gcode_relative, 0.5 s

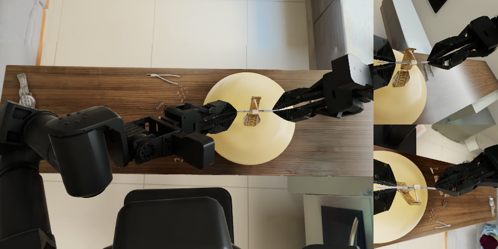R 325 -242 191, -3 65 -76, 100 1 -3, 4. L 321 -136 191, 32 -80 -51, -85 0 -53, 3. Camera 160 -19 840, 20 -2 -98, -2 -100 2

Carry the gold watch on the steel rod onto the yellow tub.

T1 G91 G1 X0.4 Y-11.9 Z-0.7 A0.0 B0.0 C0.0 S0.0
T2 G91 G1 X0.9 Y-11.3 Z-0.4 A0.0 B0.0 C0.0 S0.0
